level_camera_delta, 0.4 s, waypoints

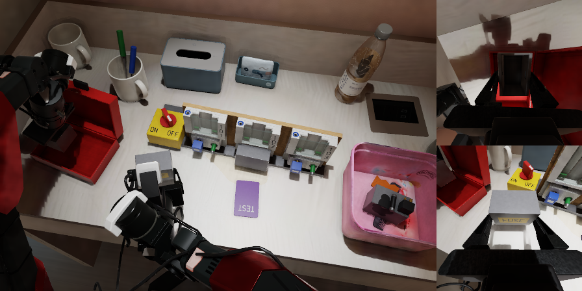R -134 632 294, -18 42 89, 98 2 19, 75. L -378 620 399, -37 91 16, 39 0 92, 53. Camera 692, 0 86 51, 100 0 0

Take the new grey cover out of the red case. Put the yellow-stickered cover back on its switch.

R582517519499548500459 L500500500500500500460
